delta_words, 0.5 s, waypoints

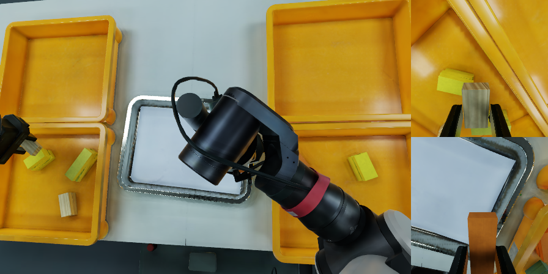R -32 609 67, 0 100 0, 97 0 25, 28. L -558 618 104, -1 100 -1, 62 1 78, 29. Camera 720, -15 97 17, 99 15 0

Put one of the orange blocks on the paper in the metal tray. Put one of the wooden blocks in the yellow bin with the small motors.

R left 156 down 30 away 33 cw 16 close 28 L left 60 down 22 away 141 tipaway 1 ccw 34 close 29
